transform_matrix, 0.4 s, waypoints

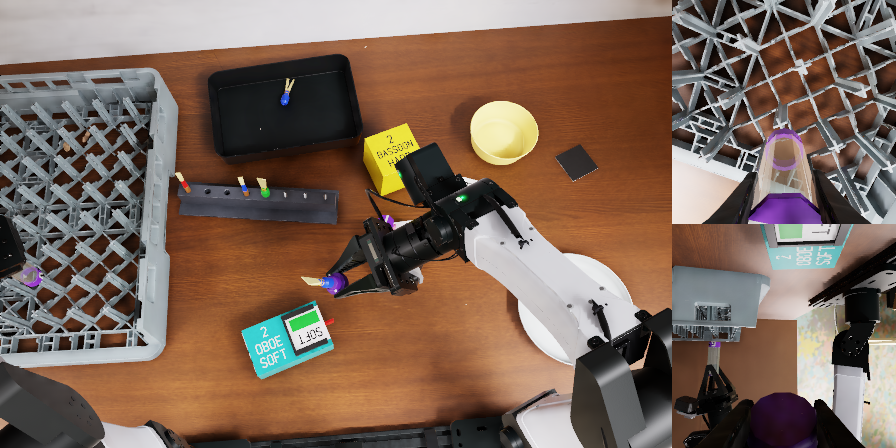R 219 0 180, -23 84 -50, -96 -26 0, 29. L 284 448 191, 20 8 -98, 36 -93 0, 26. Camera 21 11 915, 36 -2 -93, -8 -100 -1
right matrix: 0.134 -0.965 -0.226 0.219 -0.481 -0.263 0.836 0.000 -0.867 -0.003 -0.499 0.180; gripper: 0.029
left matrix: 0.910 0.363 0.201 0.284 0.353 -0.932 0.083 0.448 0.217 -0.005 -0.976 0.191; gripper: 0.026

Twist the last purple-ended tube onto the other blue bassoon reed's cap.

right matrix: 0.133 -0.964 -0.228 0.220 -0.481 -0.264 0.836 0.000 -0.867 -0.001 -0.499 0.180; gripper: 0.000
left matrix: 0.906 -0.109 0.408 0.309 -0.064 -0.991 -0.121 0.310 0.418 0.084 -0.905 0.270; gripper: 0.000
